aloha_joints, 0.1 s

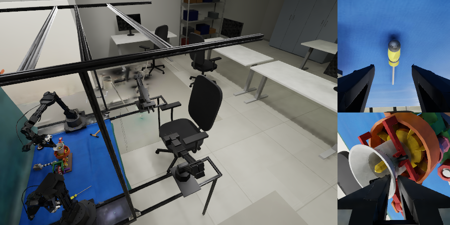R joints -27 17 -9 36 84 1, 91 -26 224, -54 25 -81, 66 -47 -58, 7. L joints 58 -12 59 -29 55 -28, 84 312 62, -44 -22 -87, 27 -96 11, 39. Camera -346 1033 1182, -32 -70 -63, -91 42 0
[1.013, -0.204, 1.035, -0.501, 0.967, -0.488, 0.59, -0.468, 0.292, -0.148, 0.624, 1.461, 0.023, 0.10]

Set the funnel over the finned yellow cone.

[0.965, -0.182, 1.048, -0.520, 0.908, -0.496, 0.71, -0.479, 0.296, -0.170, 0.623, 1.496, 0.028, 0.30]
